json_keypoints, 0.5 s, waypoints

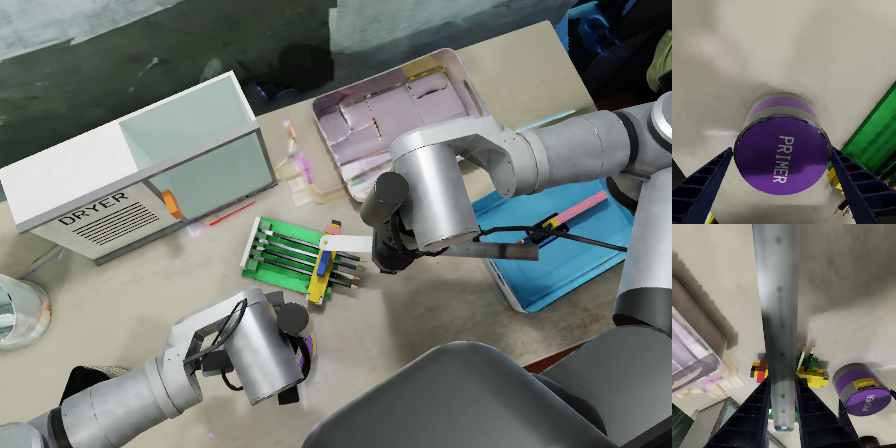R 289 -164 145, 3 4 -100, -81 58 0, 25. L 238 42 59, 0 0 -100, 93 -38 0, 98. Camera 172 -11 982, 21 -13 -97, -53 -85 0
{"right": {"points": [285.8, -168.9, 264.8, 307.7, -177.0, 144.9, 271.1, -150.7, 144.9]}, "left": {"points": [237.8, 41.7, 179.3, 292.8, 19.8, 59.4, 183.5, 64.2, 59.1]}}

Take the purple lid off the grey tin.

{"right": {"points": [369.7, -223.0, 278.9, 383.9, -224.8, 159.4, 370.1, -210.3, 159.2]}, "left": {"points": [238.8, 40.7, 193.6, 294.0, 18.5, 74.0, 185.3, 62.5, 73.2]}}
